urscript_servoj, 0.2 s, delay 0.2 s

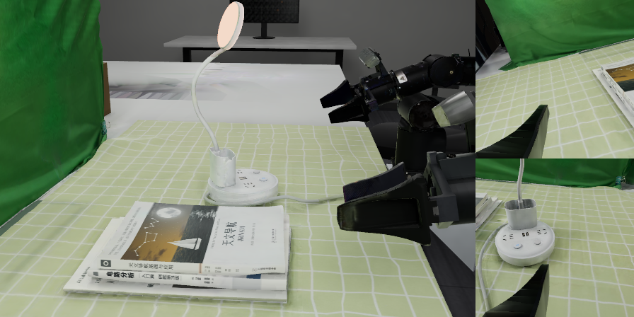R joints 5 1 0 2 23 -4, 175 -282 143, 92 9 -37, 13 -99 6, 100. L joints -4 1 -2 0 16 15, 181 291 178, 98 -5 -21, -10 -97 -23, 100. Camera 231 740 368, 12 -94 -31, -99 -13 0
servoj([0.0910, 0.0136, 0.0074, 0.0352, 0.4008, -0.0782]) # right
rq_move(0) # right
servoj([-0.0639, 0.0260, -0.0362, -0.0058, 0.2787, 0.2677]) # left
rq_move(0) # left

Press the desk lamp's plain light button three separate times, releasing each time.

servoj([0.1259, 0.2759, -0.1273, 0.0415, 0.4055, -0.0795]) # right
rq_move(145) # right
